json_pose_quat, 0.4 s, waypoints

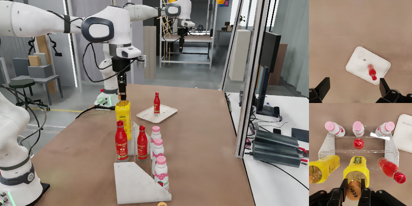R 405 -294 435, 1 1 -100, 30 -95 0, 28. L 574 525 493, -4 -4 -100, 4 -100 4, 88. Camera 712 -1128 778, -18 90 -39, 98 20 0
{"right": {"position": [0.405, -0.294, 0.435], "rotation": [0.002, -0.988, -0.152, -0.003], "gripper": 0.028}, "left": {"position": [0.574, 0.525, 0.493], "rotation": [0.021, 0.999, 0.022, -0.023], "gripper": 0.088}}

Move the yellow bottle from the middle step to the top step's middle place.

{"right": {"position": [0.409, -0.292, 0.431], "rotation": [0.001, -0.988, -0.156, 0.003], "gripper": 0.000}}
